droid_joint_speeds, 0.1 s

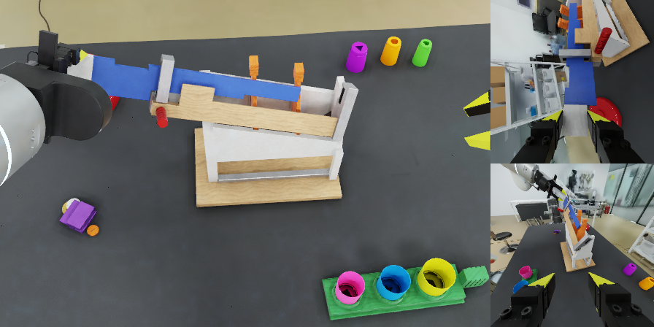R joints -32 -22 42 111 -15 50 -62, 595 -274 226, 19 77 -61, 97 -24 0, 46. L joints -30 -31 40 100 63 90 66, 676 259 287, 81 -19 -55, -51 25 -83, 36. Camera 182 68 842, 52 -3 -85, -7 -100 0

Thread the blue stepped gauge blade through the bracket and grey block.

[0.00, 0.00, 0.00, 0.00, 0.00, 0.00, 0.00, 0.46, 0.01, 0.01, -0.01, 0.00, -0.01, 0.00, 0.02, 0.72]
